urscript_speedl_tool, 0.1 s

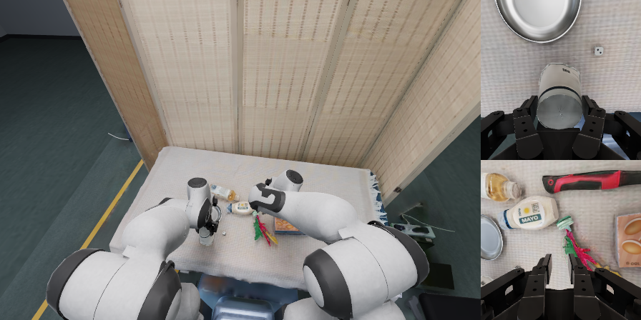R 90 949 480, -30 95 7, 93 31 -18, 22. L -177 973 387, -3 99 -17, 98 0 -21, 55. Camera 1091, -1 76 64, 100 1 0

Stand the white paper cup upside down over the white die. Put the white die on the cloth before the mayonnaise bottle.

speedl(in_tool([0.017, 0.026, -0.010, 0.06, -0.02, 0.00]), a=5) # right
rq_move(189) # right
speedl(in_tool([0.015, 0.024, 0.002, -0.02, -0.01, -0.08]), a=5) # left
rq_move(90) # left
